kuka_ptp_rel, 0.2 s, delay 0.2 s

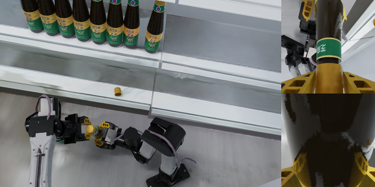R joints 31 101 12 79 -13 -23, 293 -7 105, 70 69 -17, 70 -62 35, 62. L joints -16 84 84 -74 42 -89, 253 42 269, 3 -70 -71, 91 -27 31, 32. Camera -130 81 1108, 46 -30 -84, -41 -91 10

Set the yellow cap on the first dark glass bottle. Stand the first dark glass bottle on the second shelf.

R: PTP_REL {A1 0.18, A2 -0.08, A3 -0.03, A4 0.00, A5 0.09, A6 0.05}
R: GRIP(20.6)
L: PTP_REL {A1 -0.05, A2 -0.14, A3 0.41, A4 -0.46, A5 -0.85, A6 0.16}
L: GRIP(66.2)
